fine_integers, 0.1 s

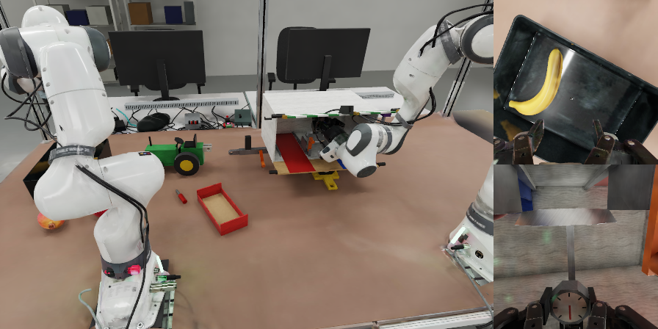R 538 -166 253, 97 16 18, -16 99 -1, 43. L 592 874 189, 1 1 -100, -86 -52 -1, 59. Camera -546 287 723, 84 -11 -53, -13 -99 1
53779,-16615,25257,-1207,13844,1255,4257,59182,87405,18940,-27240,15401,-15,5945

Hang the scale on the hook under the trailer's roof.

54052,-16342,24862,-1242,13884,1249,247,59179,87417,18942,-27240,15398,-15,5964
